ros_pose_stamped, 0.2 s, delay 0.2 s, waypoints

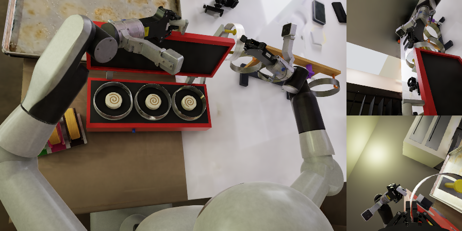R 582 -252 310, 45 87 19, 42 -2 -91, 4. L 587 -8 347, 49 -83 -26, -45 2 -89, 19. Camera 153 203 864, 29 -31 -91, -11 -95 29
right_pose: {position: {x: 0.5817, y: -0.2516, z: 0.3098}, orientation: {x: -0.636, y: 0.025, z: -0.324, w: 0.700}}
right_gripper: {position: 0.0036}
left_pose: {position: {x: 0.5874, y: -0.0077, z: 0.3468}, orientation: {x: -0.350, y: 0.712, z: -0.607, w: 0.042}}
left_gripper: {position: 0.0194}

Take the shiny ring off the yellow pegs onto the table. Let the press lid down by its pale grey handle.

right_pose: {position: {x: 0.5829, y: -0.2525, z: 0.3110}, orientation: {x: -0.636, y: 0.025, z: -0.326, w: 0.699}}
right_gripper: {position: 0.0000}
left_pose: {position: {x: 0.5884, y: -0.0077, z: 0.3467}, orientation: {x: -0.351, y: 0.710, z: -0.609, w: 0.042}}
left_gripper: {position: 0.0000}
